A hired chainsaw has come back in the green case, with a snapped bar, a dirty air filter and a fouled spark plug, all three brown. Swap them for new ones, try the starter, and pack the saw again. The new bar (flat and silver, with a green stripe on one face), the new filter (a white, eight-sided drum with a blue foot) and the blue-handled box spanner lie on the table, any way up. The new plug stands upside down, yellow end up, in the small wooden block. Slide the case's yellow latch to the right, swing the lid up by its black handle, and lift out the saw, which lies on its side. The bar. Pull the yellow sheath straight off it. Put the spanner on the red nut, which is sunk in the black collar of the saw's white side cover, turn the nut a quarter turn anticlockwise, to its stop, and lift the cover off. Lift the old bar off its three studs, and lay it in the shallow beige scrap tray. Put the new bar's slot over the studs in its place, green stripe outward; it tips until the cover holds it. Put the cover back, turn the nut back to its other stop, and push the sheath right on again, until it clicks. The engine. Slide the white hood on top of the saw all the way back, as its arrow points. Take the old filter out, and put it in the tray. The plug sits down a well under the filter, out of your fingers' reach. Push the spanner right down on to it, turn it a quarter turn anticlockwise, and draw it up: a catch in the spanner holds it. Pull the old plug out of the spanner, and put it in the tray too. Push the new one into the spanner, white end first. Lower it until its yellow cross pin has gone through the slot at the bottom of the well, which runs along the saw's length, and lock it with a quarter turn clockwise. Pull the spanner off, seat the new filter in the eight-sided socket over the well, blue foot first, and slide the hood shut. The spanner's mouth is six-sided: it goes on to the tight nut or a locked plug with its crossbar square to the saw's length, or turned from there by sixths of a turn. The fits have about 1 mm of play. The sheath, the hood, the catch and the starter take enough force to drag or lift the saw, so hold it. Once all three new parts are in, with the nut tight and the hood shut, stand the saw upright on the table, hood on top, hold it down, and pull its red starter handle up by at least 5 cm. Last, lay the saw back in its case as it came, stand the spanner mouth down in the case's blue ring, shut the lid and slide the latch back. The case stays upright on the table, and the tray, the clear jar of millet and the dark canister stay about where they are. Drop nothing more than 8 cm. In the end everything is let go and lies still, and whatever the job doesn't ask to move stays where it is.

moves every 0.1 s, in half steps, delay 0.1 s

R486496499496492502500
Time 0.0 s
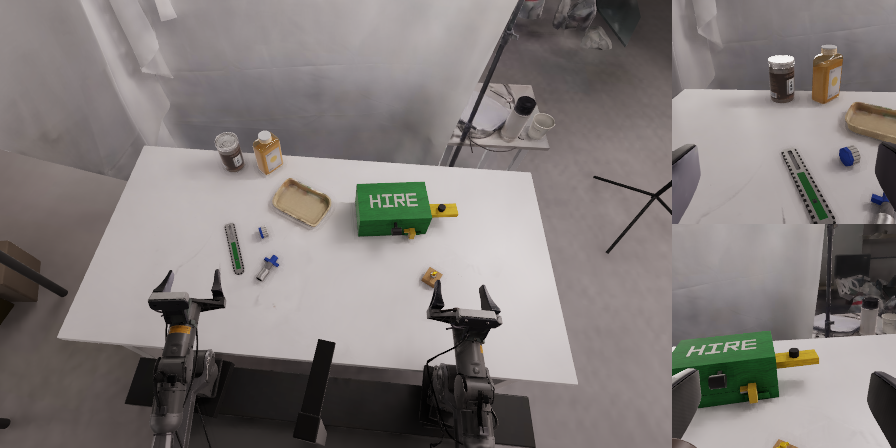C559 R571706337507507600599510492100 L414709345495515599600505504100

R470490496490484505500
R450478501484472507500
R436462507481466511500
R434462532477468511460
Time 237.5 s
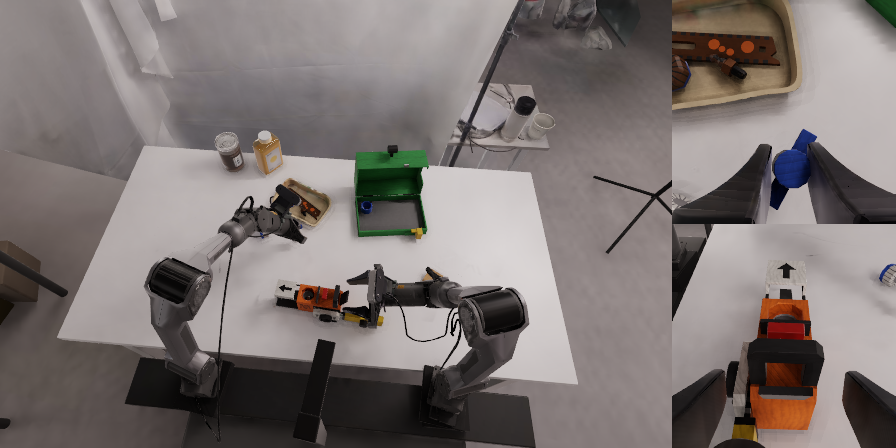C559 R505735341412545514515499599070 L468738395534584542577500437019

hold
L500512500
L500526502502502498490
L500534502
L500536504504500496490
L500520504
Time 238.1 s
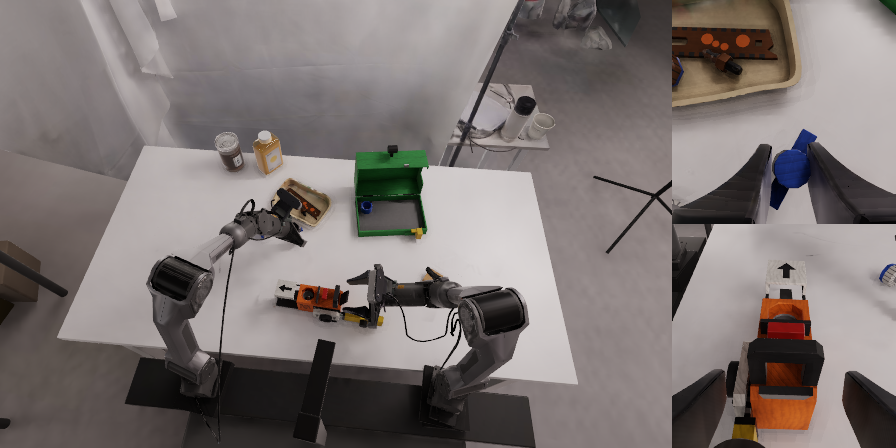C559 R505735341412545514515499599070 L469742394534584542576501435019

L498508504
L498502504
hold
hold
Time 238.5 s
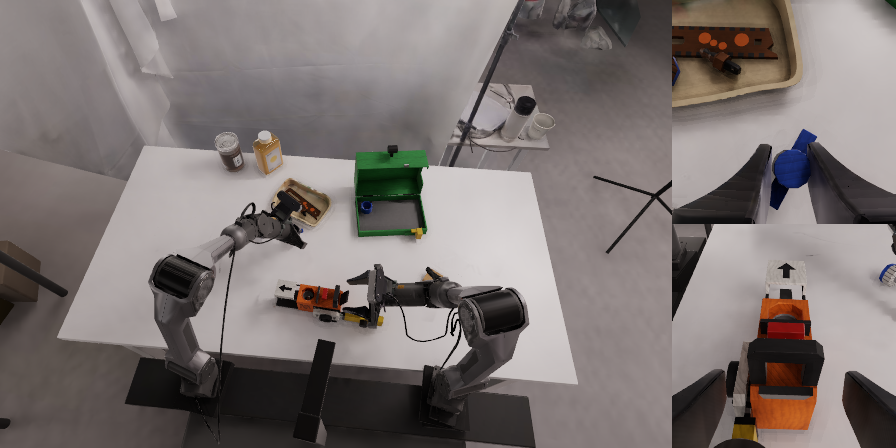C559 R505735341412545514515499599070 L469744395535583543576502435019

hold
L498500502498498498527
L498500500498500498527
L500500500498500498521
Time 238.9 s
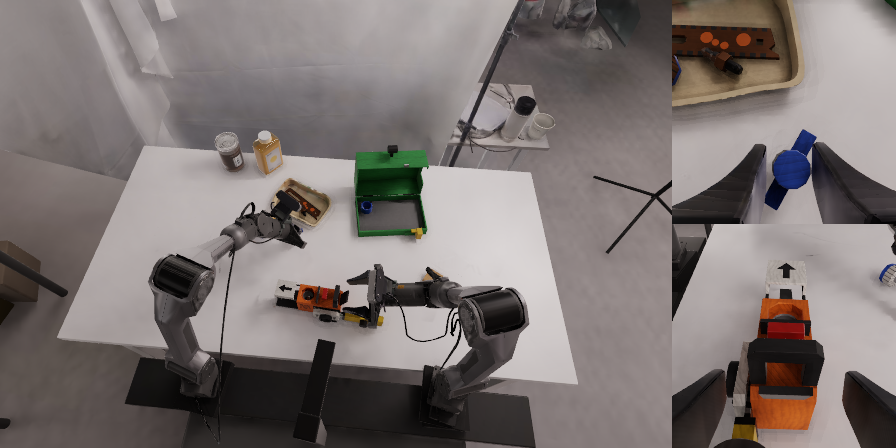C559 R505735341412545514515499599070 L468744395535583543577501436033

hold
hold
hold
hold
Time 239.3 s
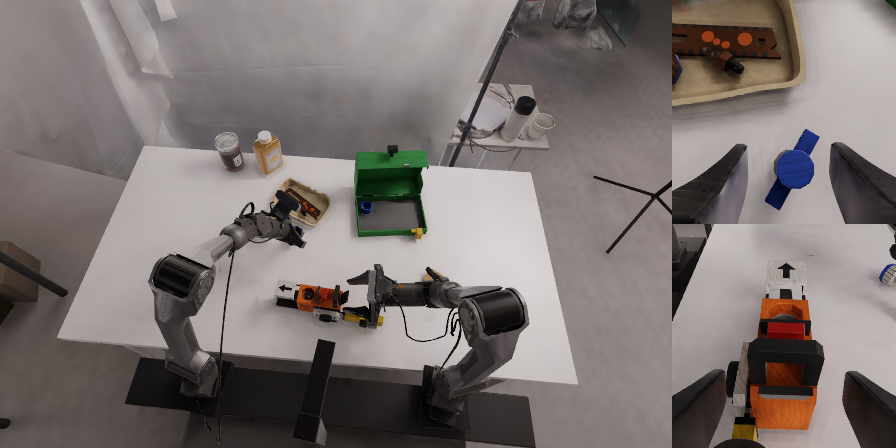C559 R505735341412545514515499599070 L468744395536583543577500436045

L489472485
L479444473
L477438475502502502500
L479450483
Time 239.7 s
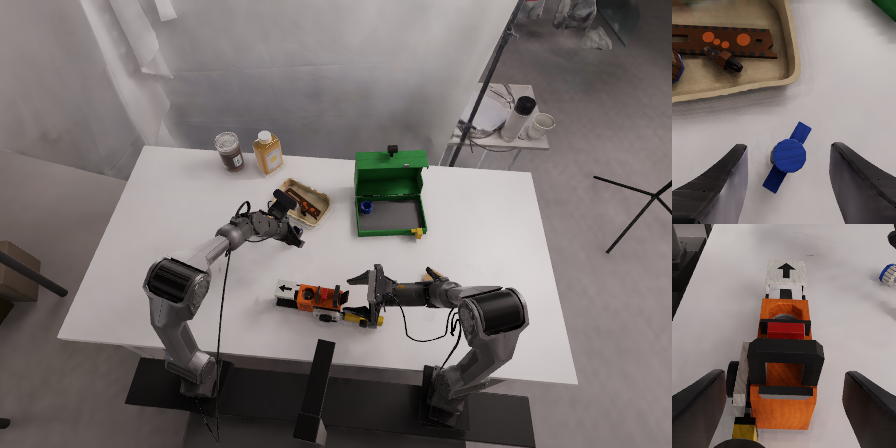C559 R505735341412545514515499599070 L467739393537583543577499436045

L478468497498510508500
L476476507497516512500
L473476514497522514500
L471484516497524516500
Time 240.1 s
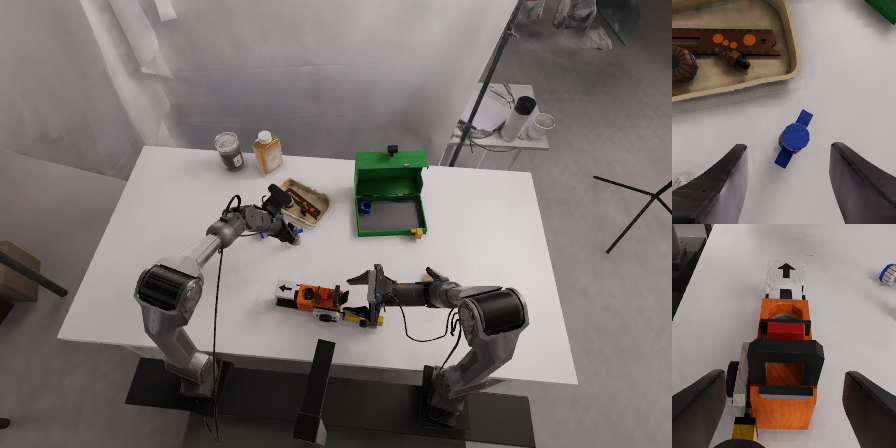C559 R505735341412545514515499599070 L463733393536585539572501431045

L455500518493530520515
L439512521491536527515
L427526520489538527507
L423536516487536527500
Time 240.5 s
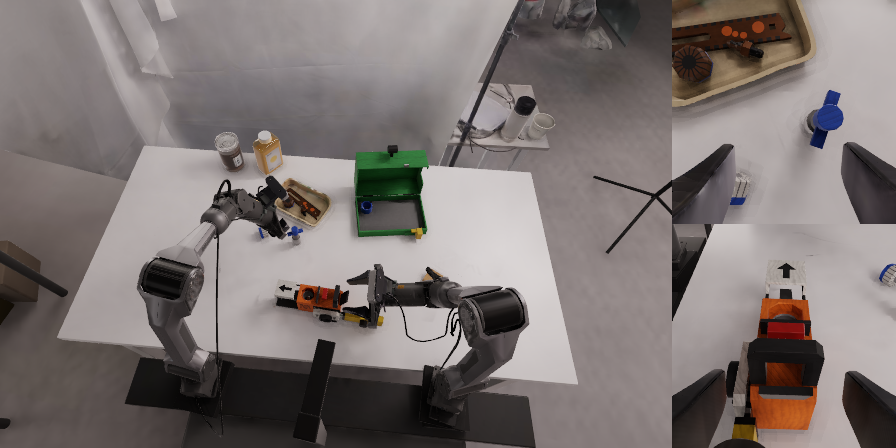C559 R505735341412545514515499599070 L456733396533589530561503421059

L435534512489528521500
L442536507489522519500
L450536503491520515500
L456536502493516512500
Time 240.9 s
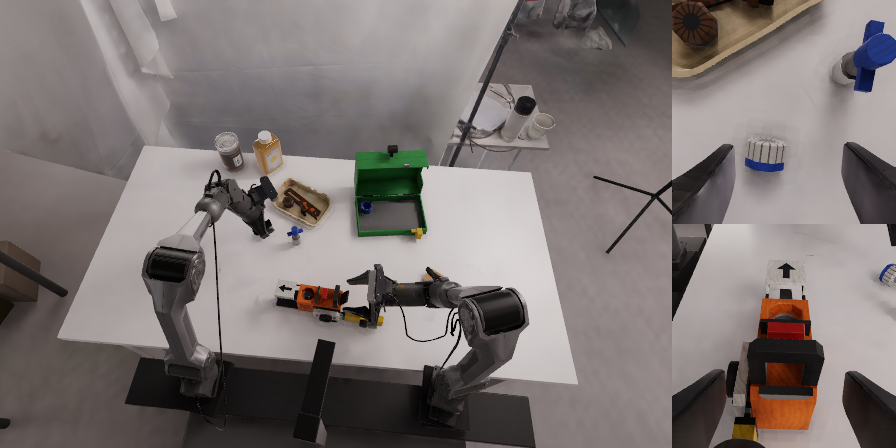C559 R505735341412545514515499599070 L446739398528594519548503413059

L462530502495514510500
L468524502494512508500
L476516501496510508500
L480514501496508506500
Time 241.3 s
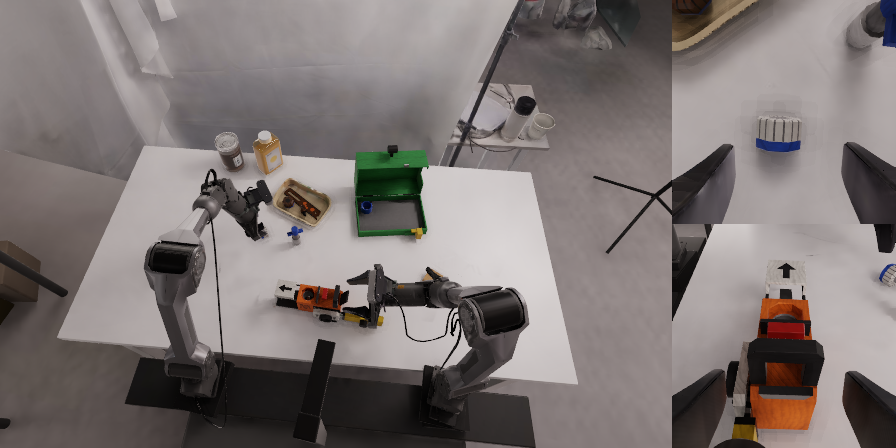C559 R505735341412545514515499599070 L440745398525596513542501409059

L482512501498506506500
L482512501498506506500
L480512501498506506500
L480512501498506506500
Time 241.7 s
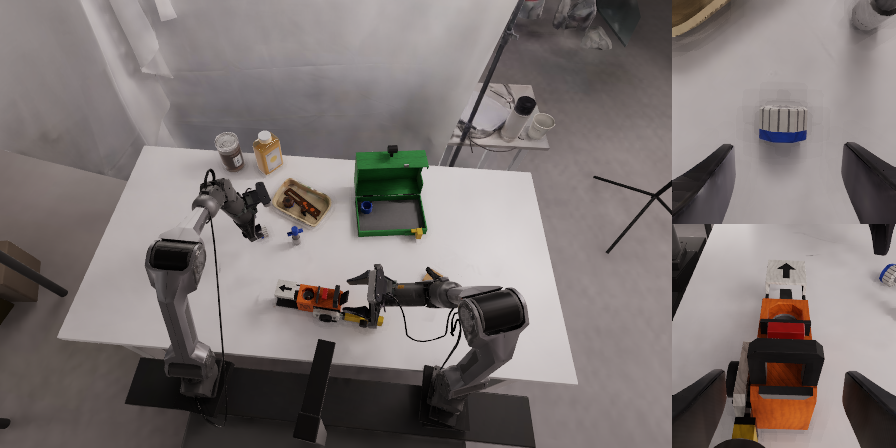C559 R505735341412545514515499599070 L438747398524597511540501408059

L482510501498506504500
L488506501498504504500
L492502500
L496500500
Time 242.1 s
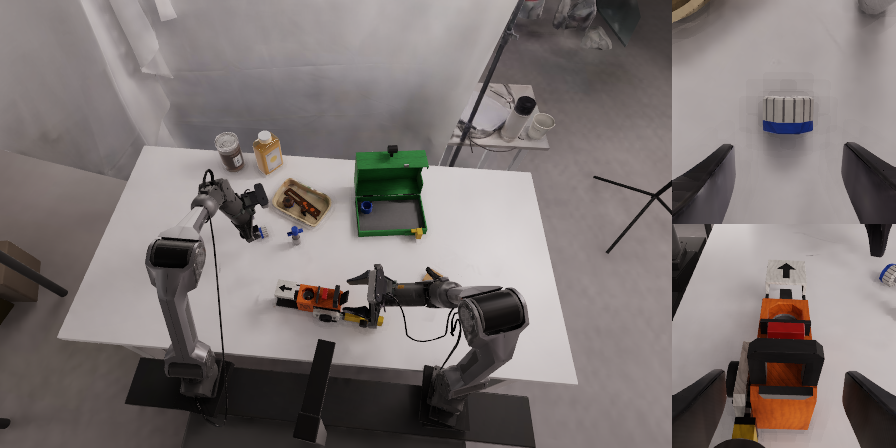C559 R505735341412545514515499599070 L437749399523597510538500408059

L496498500
L496498500
L496500500
hold
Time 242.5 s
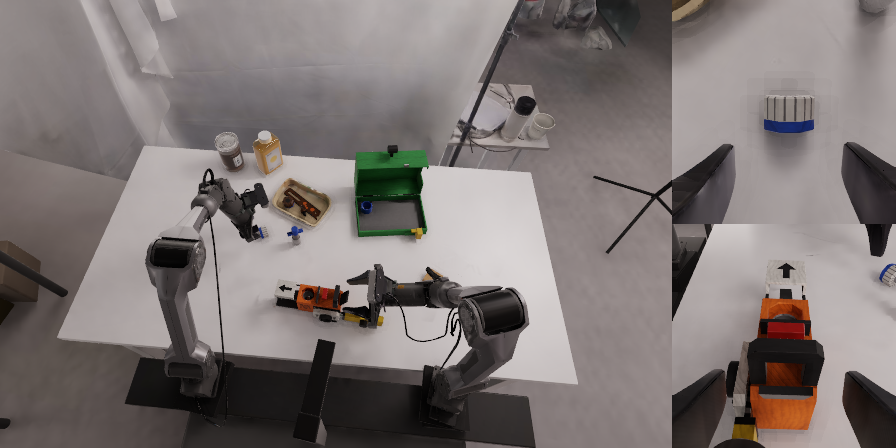C559 R505735341412545514515499599070 L436748399523597510538500407059

hold
hold
hold
hold
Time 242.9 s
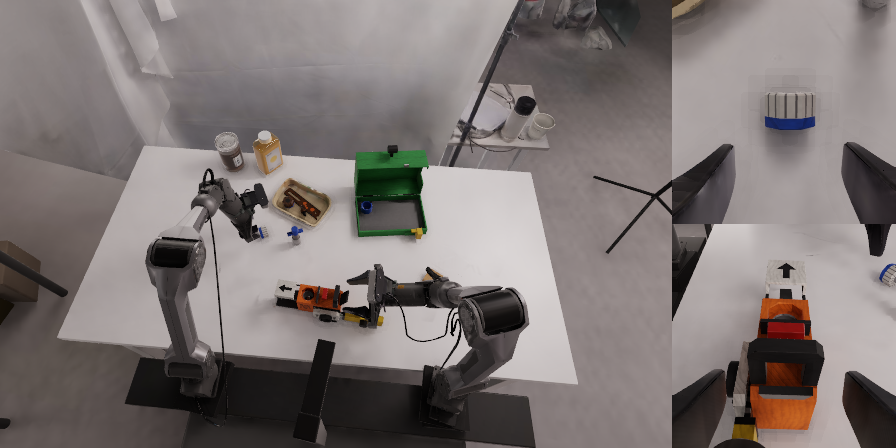C559 R505735341412545514515499599070 L436748399522597509537501407059

L506516502
L512534503
L514548505
L516556505
L516554503
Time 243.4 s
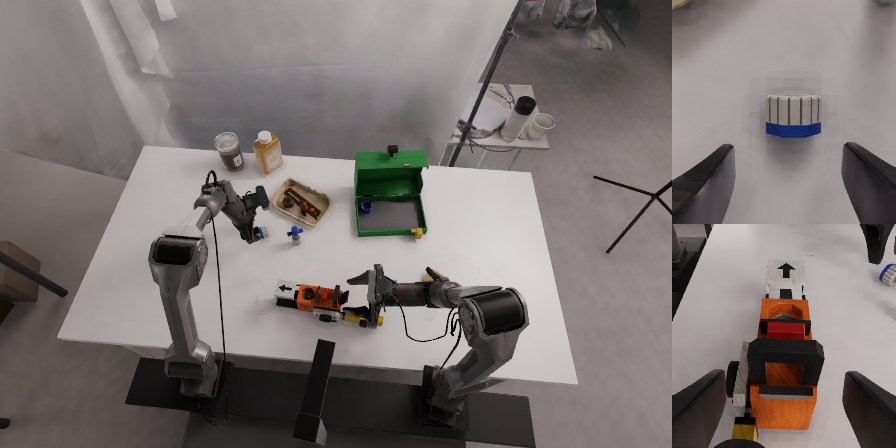C559 R505735341412545514515499599070 L436754399521597509538500407059

L516548501
R504486504508504500500 L514530501
R506472508516508499500 L512516499
R511452515530516496500 L510508497
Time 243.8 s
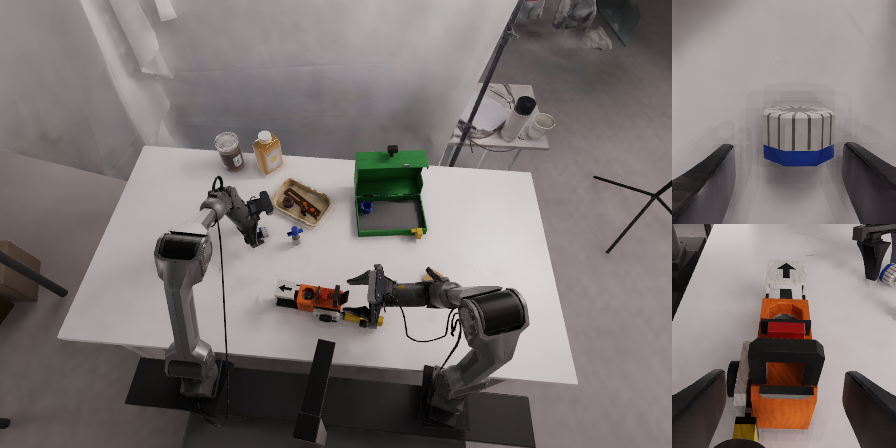C559 R505734341412545515516498599070 L437760400521597508537500407059

R513438523540522496500 L508506498
R518432527542526496483 L508506496
R520432529542526496483 L508506496
R524432531540530494491 L508504498500500498460
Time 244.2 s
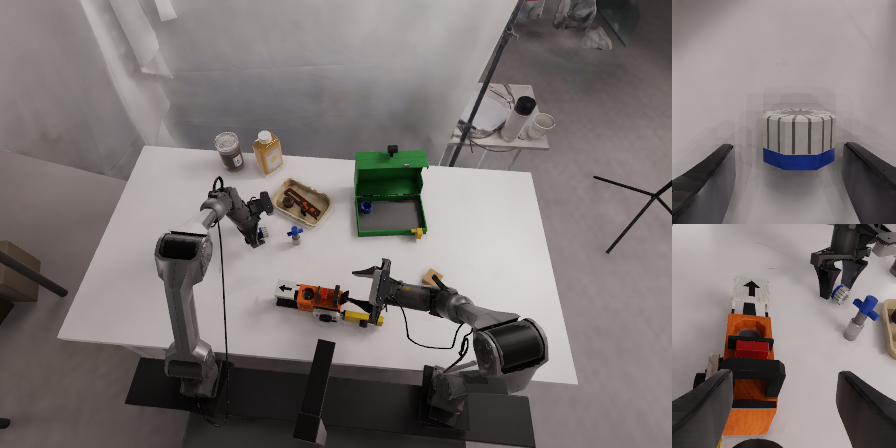C559 R508724345417541538530476592054 L438760400521597509538500407059

R526430533540532494500 L506502498500500498460
R532428536534536494500 L502500500500500498460
R536426538530538494500 L500500500500500500467
R540424538520542495500 L498500500500500500467
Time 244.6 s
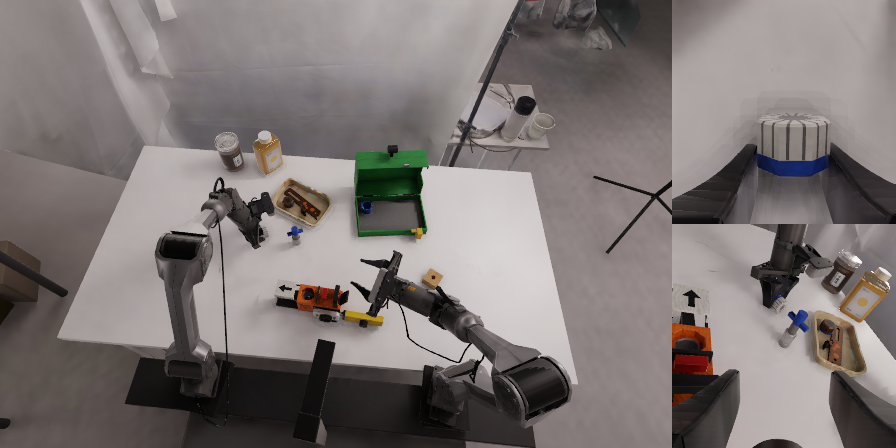C559 R513713351428535560545457578053 L439760400522597509537500407034

R542420538514544497500 L498500500500500500467
R530434528510532499500
R525442523496528502500
R525442521484530505500
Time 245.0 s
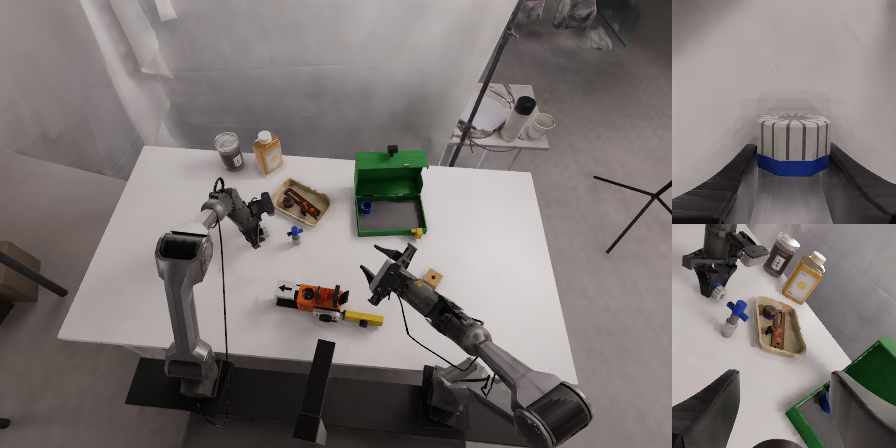C559 R519705356443534575559453566053 L439760399522597509537500407034

R517448517476526505500 L502470498
R511458511472520510500 L504440496
R504468508472514510500 L506418496502500500490
R498472504474508509500 L521412485510502499490
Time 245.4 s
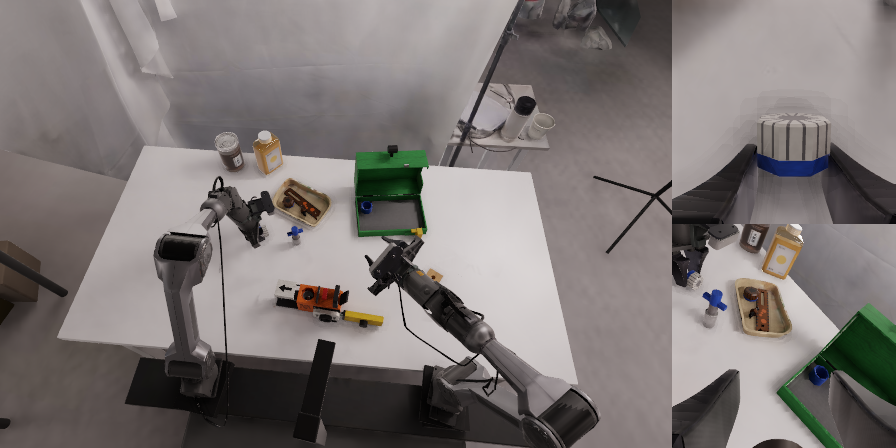C559 R522701359453543577568462563053 L439757399523597509537499407034

R490478503474502509500 L537418474518502497490
R486484503472500510500 L550428463520504497490
R490486503480500507500 L537450474516502497490
R488488503480498507500 L543456476518500495490
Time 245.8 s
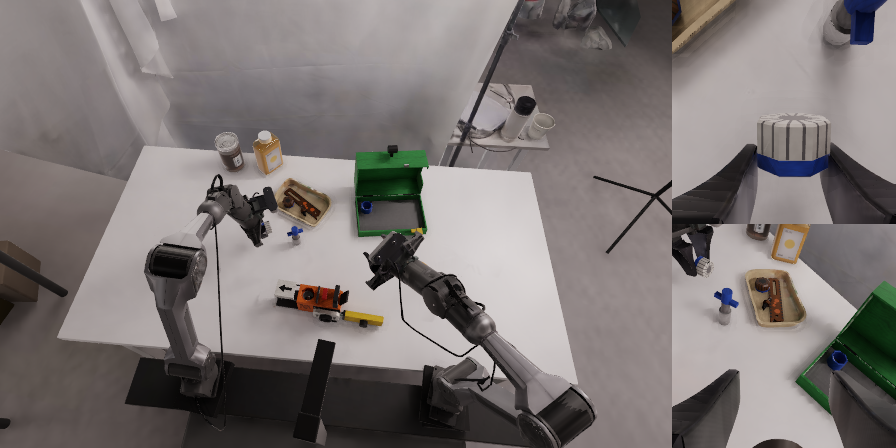C559 R521699359452554570572478566053 L446744394524596516534507406034

R486488505480498507500 L550454469522498493490
R482488505476496509500 L560448463528500490490
R484486503482496509500 L549458475522500491490
R482488503482496509500 L551458475523498489490
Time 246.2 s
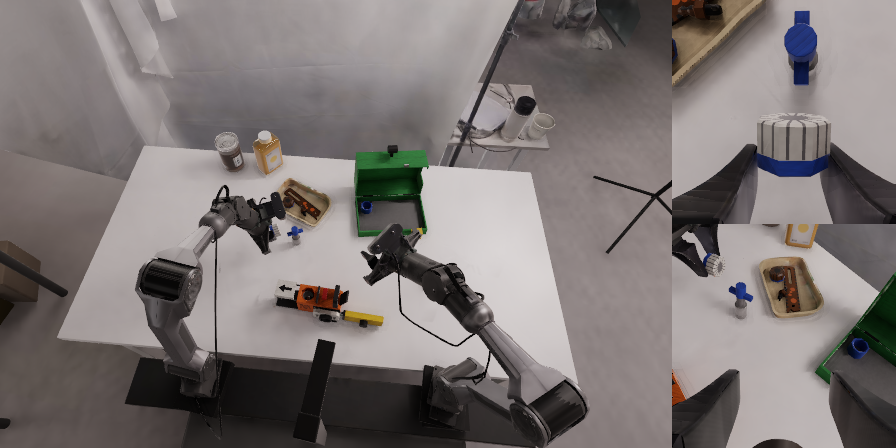C559 R519699359450560563572488568053 L453739389527593525533516407034

R478488505481494511500 L556458469527498486490
R476488505477492513500 L566454462531500484490
R474490505475490515500 L568450462533500480490
R470490506475488517500 L568450462533500478490
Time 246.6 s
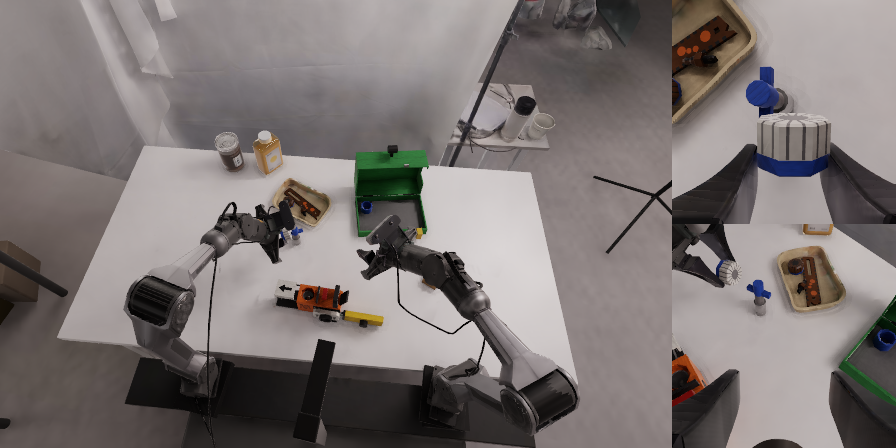C559 R517700360445565553571502571053 L462733382533587538533527410034

R472490504477490517500 L558454467531498478490
R470490504477488519500 L558452467531498474490
R468490506475486521500 L562450467532498470490
R472488506481486519500 L553456473527498475490
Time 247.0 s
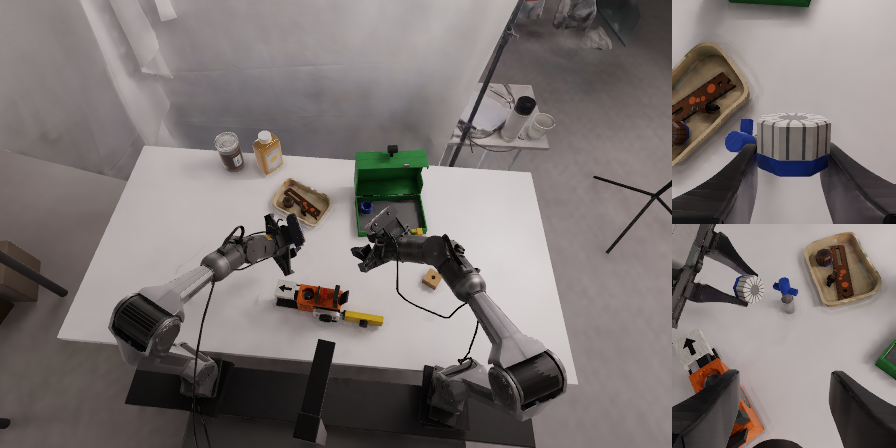C559 R513701361437566540567520572053 L472728375542575551535538414034

R472490506481486521500 L553452475529498472490
R470494506479486523500 L555450473528498470490
R474492505483486521500 L547454477525500473490
R476492503485488519500 L543456484521498473490
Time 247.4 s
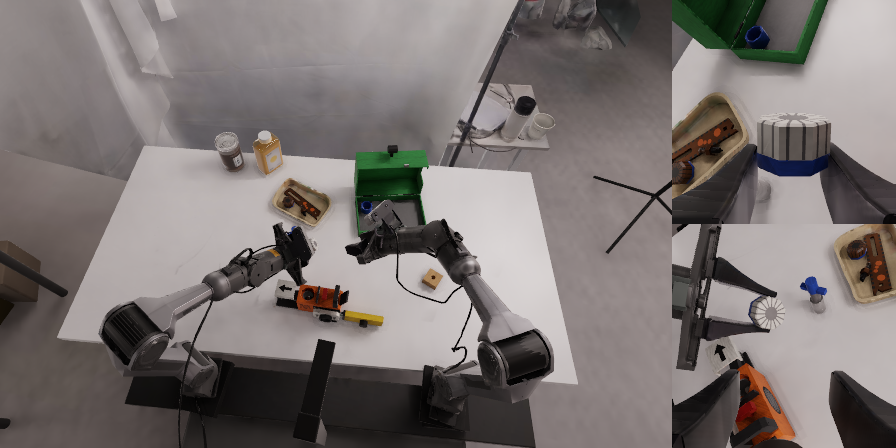C559 R509702362428564528560537571053 L481723370552561560540545420034

R480492503489488517500 L540458490519498475490
R482492503491490515500 L538462490519500479490
R484490503493490512500 L532466492517500483490
R486488503495492510500 L526472495513500485490
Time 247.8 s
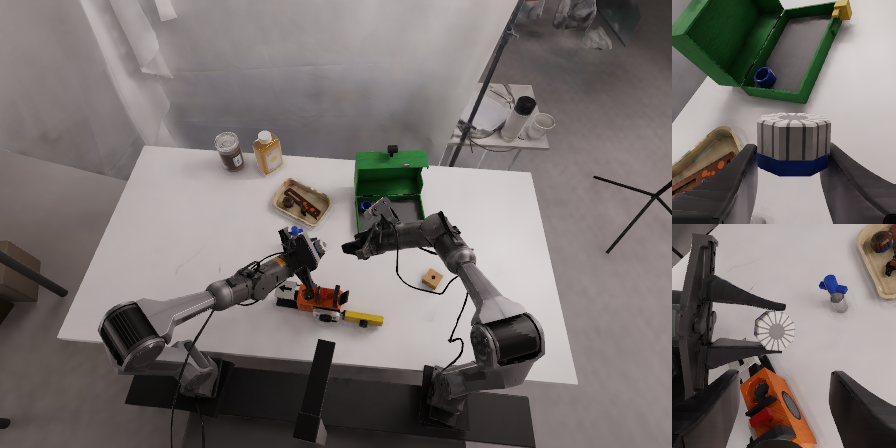C559 R506704363422560519554547570053 L487718367558549565545548425034

R488486501498492508500 L518480497507500490490
R490486501498494508500 L516486499505500490490
R490486501498494508500 L518488499505500490490
R490488503498494508500 L520486499505500490490
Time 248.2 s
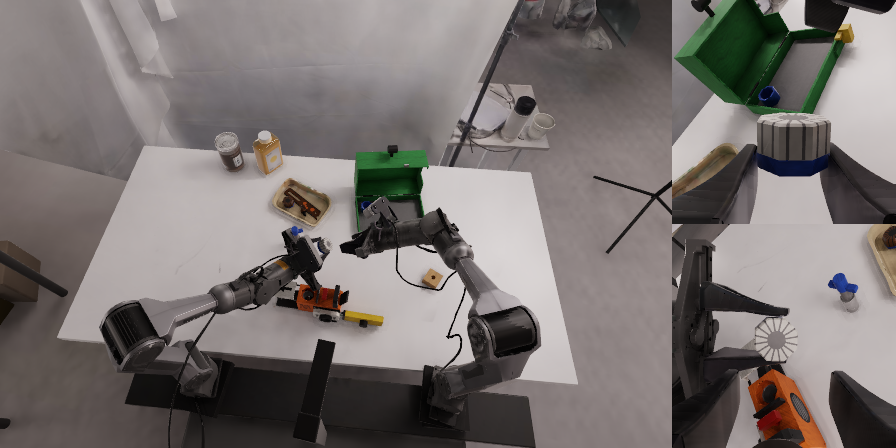C559 R505704363420558515551552569053 L490716367560543567548548427034

R490488503498494508500 L520486497508500492490
R492488500500494508500 L518486497508500492490
R494484500502494506500 L512488499506500494490
R494484500502496504500 L506490502
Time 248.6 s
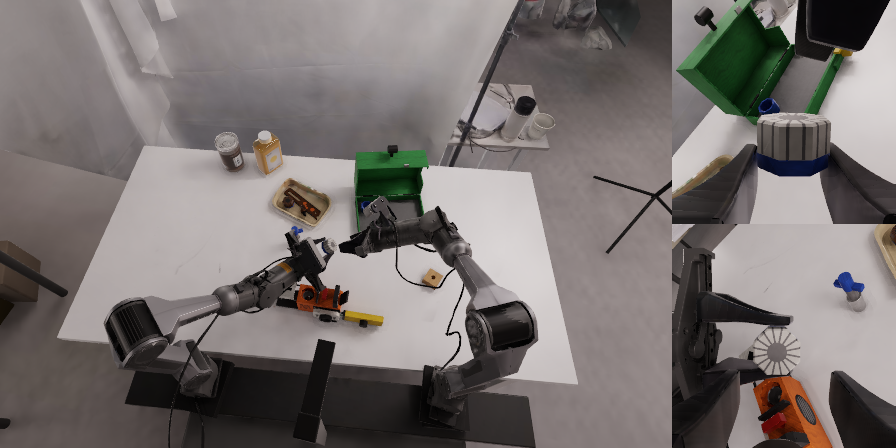C559 R504705364418556513548555568053 L493715366562539568549549428034

R494484498 L504494502
R496484498 L504494502
R496488498 L504494502
R496490498 L504492502
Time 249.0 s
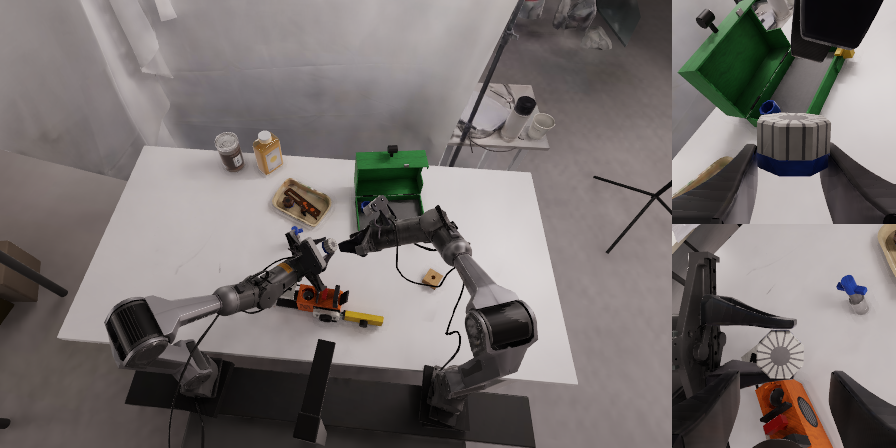C559 R504704364418555512547555569053 L493715366562538569549549428034

R498494500 L504494502
L502494502
L502496500
L502496500
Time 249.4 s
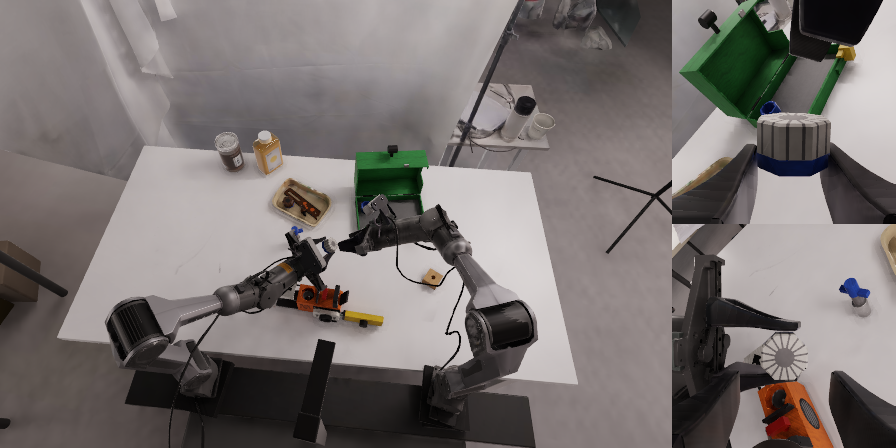C559 R504703364417555512547555569053 L493714366562538569550548428034

L502496500
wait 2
R486508501
R470516502502498498500
R460524504
R458530506
R462528510
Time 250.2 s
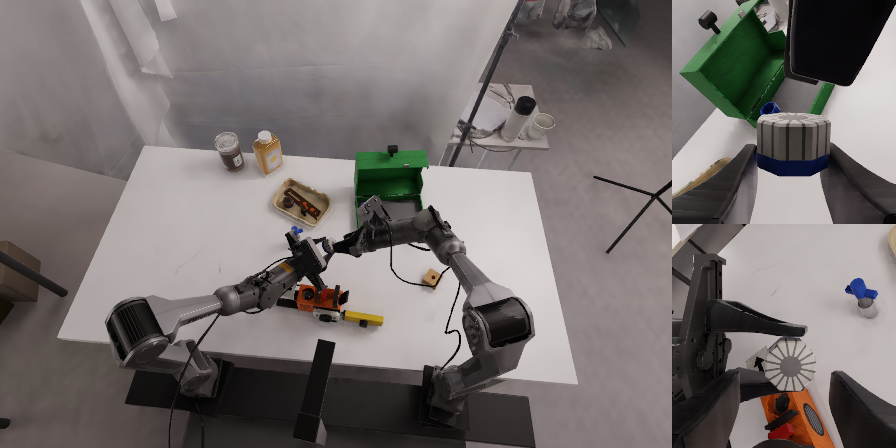C559 R500705364417555511546555569053 L493714366562538569550548428034

R466526510
R478518507
R490510507
R496506504
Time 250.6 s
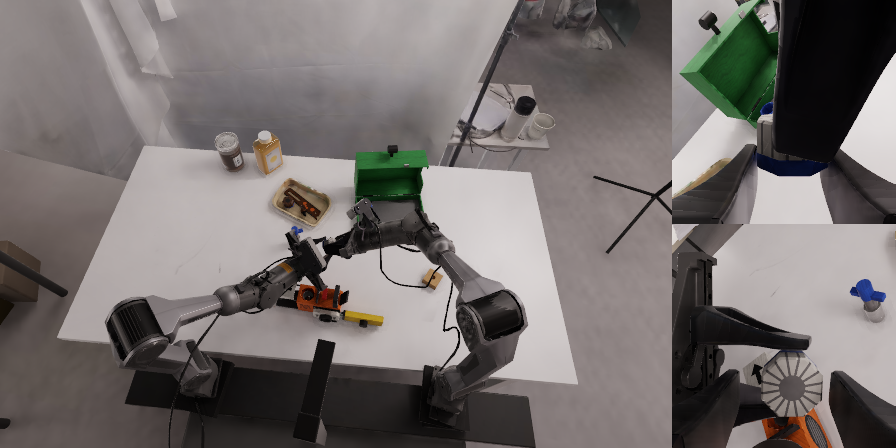C559 R495708364417555511546555569053 L493714366562537569550548428034

R498506504
R498506504
R498506504
R498504502502500498460
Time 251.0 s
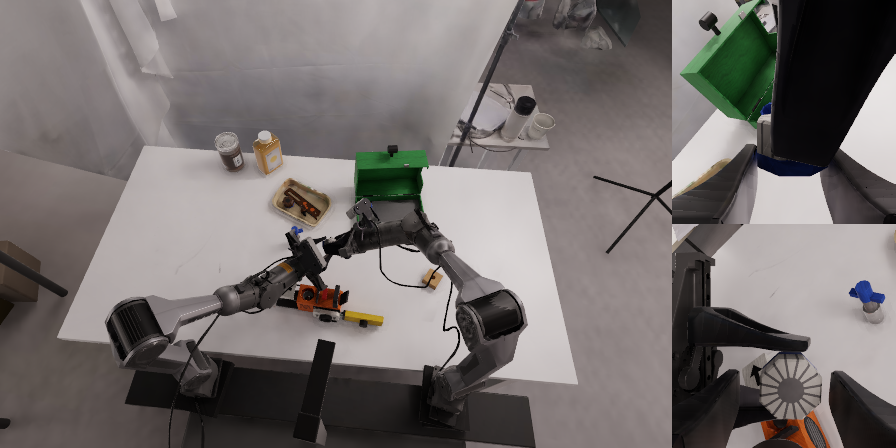C559 R495709365417555512547555570053 L493714366562537569550548428034

R498502502500500498460
R500502500500500498463
R500500500500500498467
R498500498500500498467
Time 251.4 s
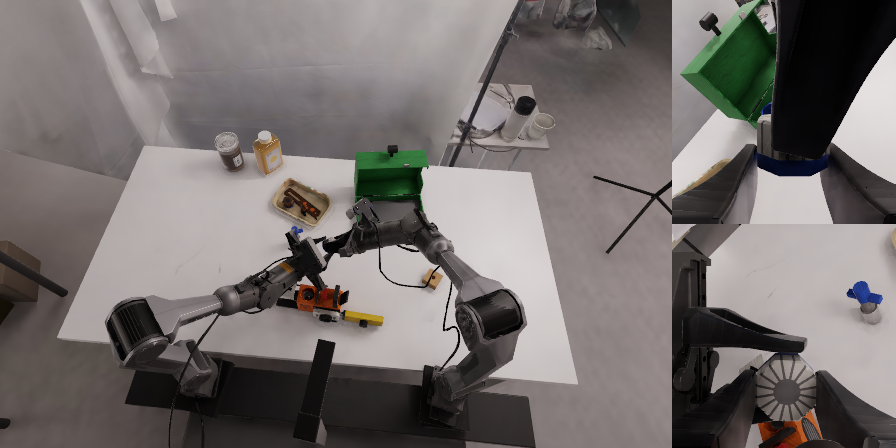C559 R495709365418555512547554570034 L493714366562537569550548428034

R500500498500500498467
R500502498 L500502500500500502518
L500502500500500502518
L500502500500500500514
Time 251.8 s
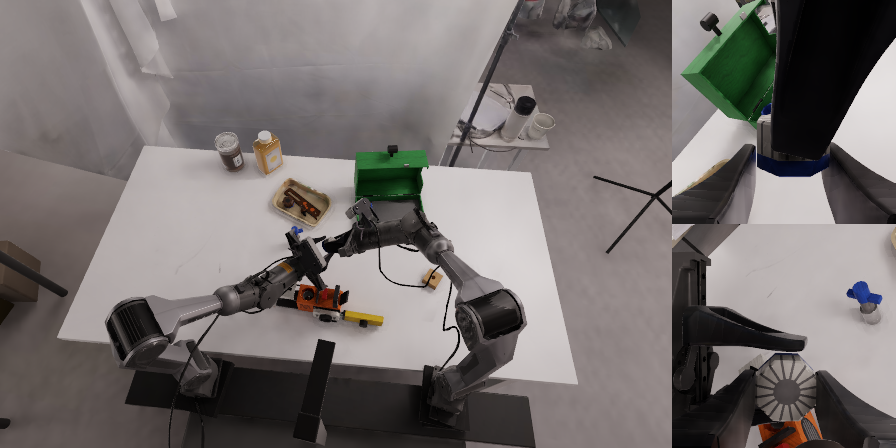C559 R494709365418556512547554570034 L493714366562537569550549429043

hold
hold
hold
hold
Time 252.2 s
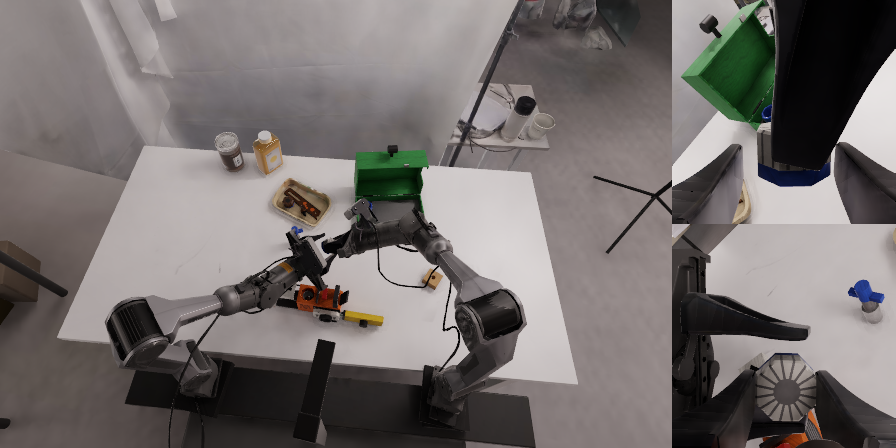C559 R494709365418556512547554570034 L494714366562537569550549429050

L481492481
L464484462
L455482454
L458486456496500504500
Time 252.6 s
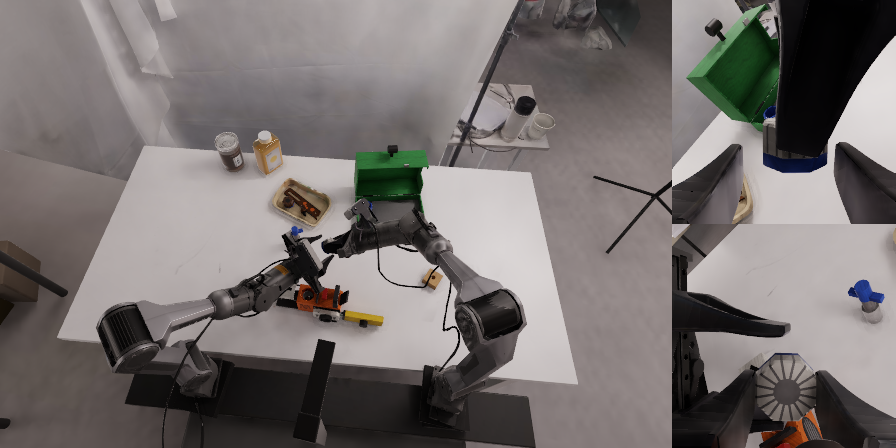C559 R494709365418556512547554570034 L490710362563535569551549429050

L473498475491506513500
L485510491487514521500
R493510490502494494490 L488520499483520527500
R485520481503488488490 L486520503482522531500
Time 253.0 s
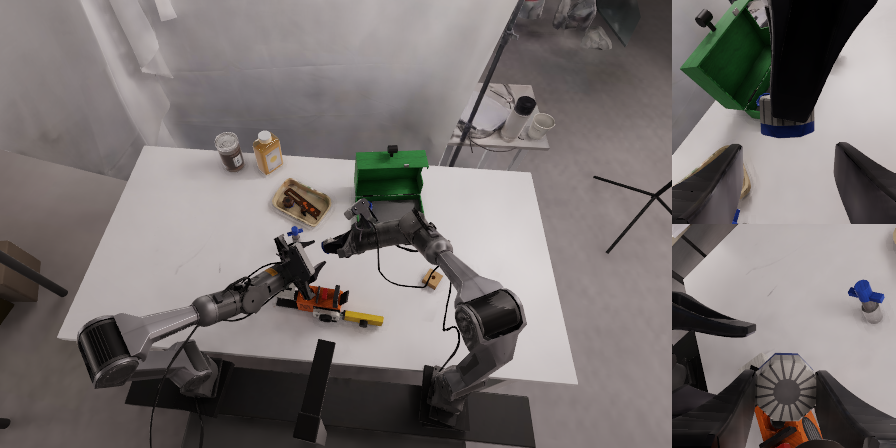C559 R494709365418556512547554570034 L487711359563543565545548425050

R476532469507480478490 L478524501482526533474
R468540462508476471490 L470530500482526535474
R466544460512474467490 L464538496480528535486
R466546462514472467490 L458542492476526531500
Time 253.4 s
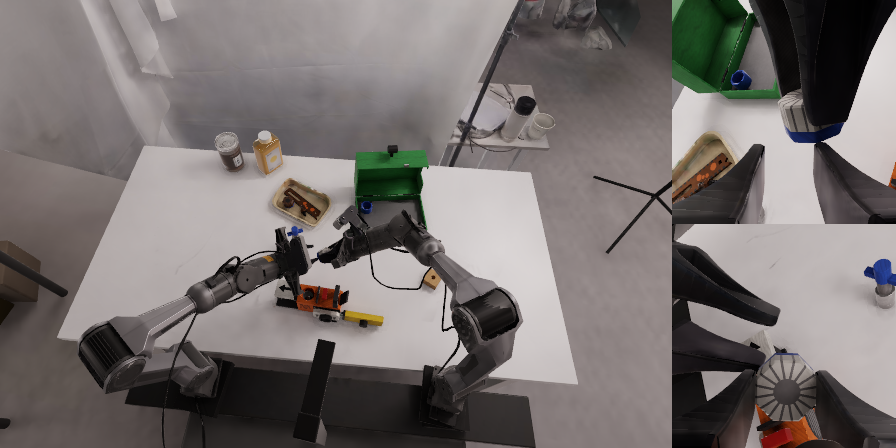C559 R490715358426567504544543578034 L482715360561562550524546414025

R468544464516472469490 L449544489476526531500
R468542468520472469490 L443546485474526531500
R470536470522474471490 L437546479471526528500
R469532474525474473490 L432546474467526526500
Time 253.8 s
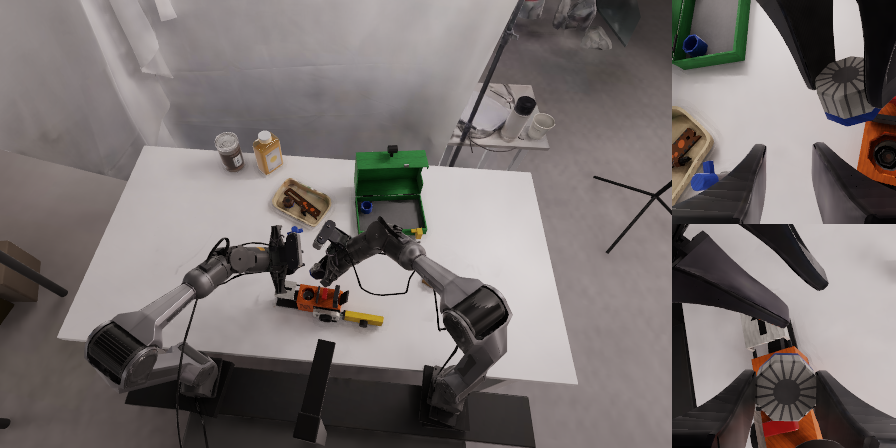C559 R485722351439579499536528589034 L473722359555577532506535406024

R469528476527474475490 L428546468465526524500
R467526478527474475490 L426544462463526520500
R477516489519484483490 L450530471475518513500
R478516493517486487490 L456526470476516509500
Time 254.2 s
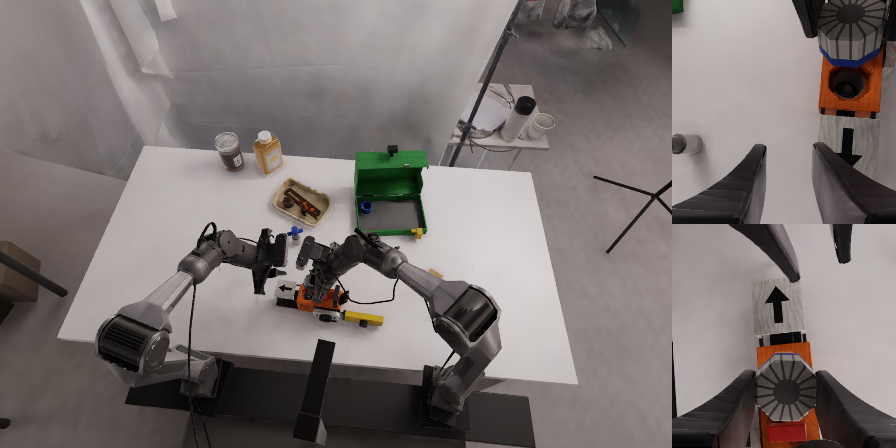C559 R481726346451587502524512596034 L462728355548587512492517402024

R478516493517486489490 L458524470476514507500
R478514495518488491490 L458524470476512505500
R482522497514490493490 L467520474480512503500
R486526503508496498490 L477514479484510503500
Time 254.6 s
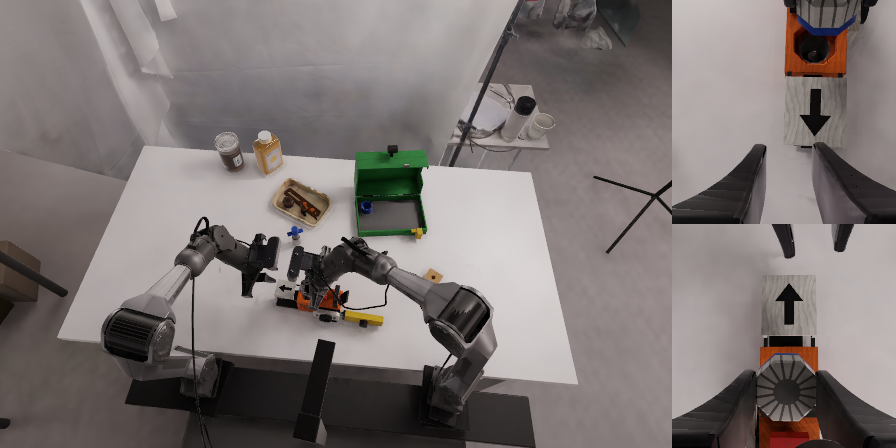C559 R479728344456589505518504598034 L457731352546589501488508401024

R490528505506498500490 L483512481486508503500
R494530502 L485508483490506501500
R496524498 L489504489492504500500
R498524498 L493504490494504500500
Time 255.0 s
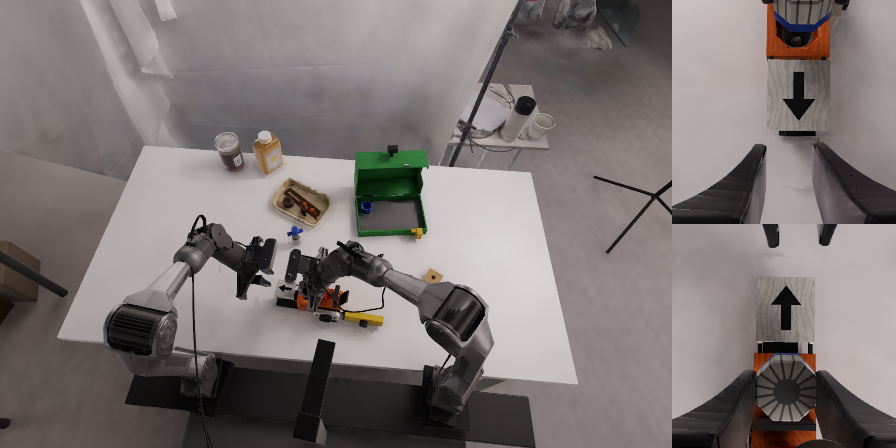C559 R477731345456589507517501598034 L454733350545589496485503401024

R496524498 L495504490494504500500
R498526496 L498502492
R496526496 L498500492
R496522496 L498500492
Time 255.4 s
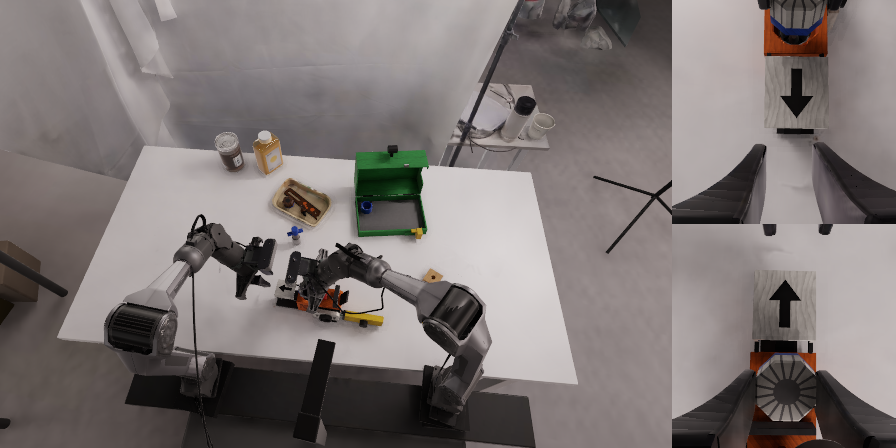C559 R478734346456590508517500599034 L454733350545589494485501401024

R496516496 L498500494
R498510496 L498500496
R498508494
R498508496
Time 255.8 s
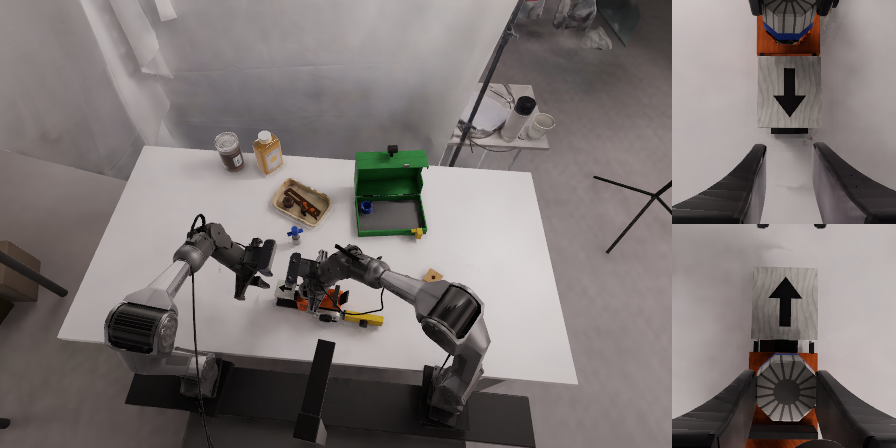C559 R477735345456590508517500599034 L453733349545589492483500401024

R498508496
R498506498
hold
hold
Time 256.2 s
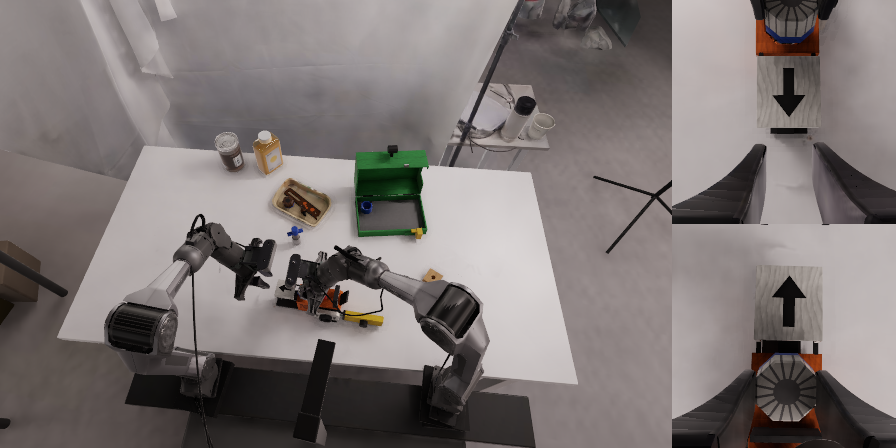C559 R477736345456590507517500599034 L453733349545589492483500401024

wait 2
R502504502
R504508502502502500490
R504514502
R502518502
R504514502
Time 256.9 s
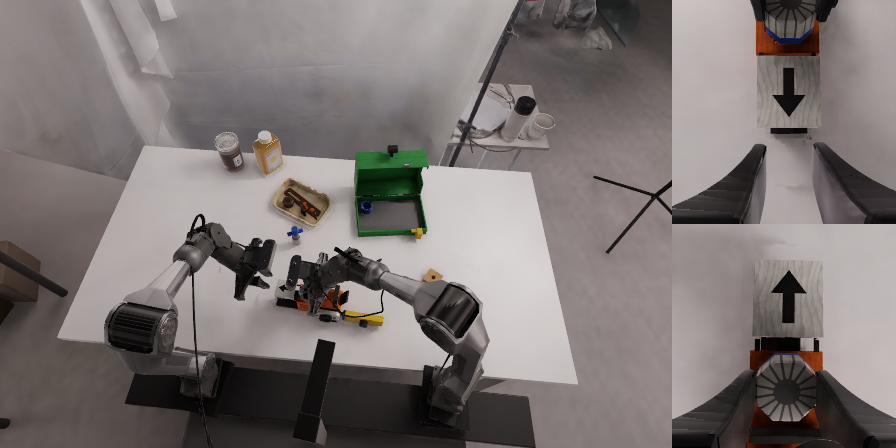C559 R478738345456590508517500599034 L453733349545589492483500401024

R506510502
R508506502
R508504502
R506504500498500492490
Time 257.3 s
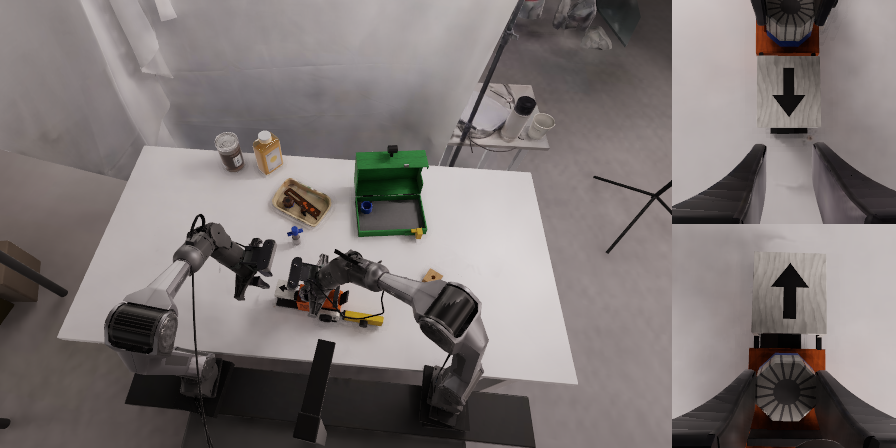C559 R478740345456589509517499599034 L453733349545589492483500401024

R504506496495500484490
R502506496493500476490
R500506498494500470490
R502508498494500470490
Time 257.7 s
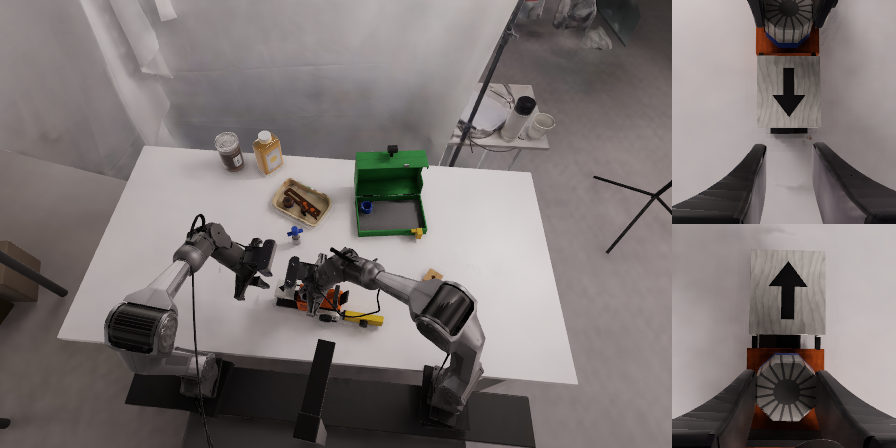C559 R478740345462592507517499599034 L453733349545589492483500401024

R504510498495500474490
R506516498495500482490
R508522498497500488490
R508522500498500492490
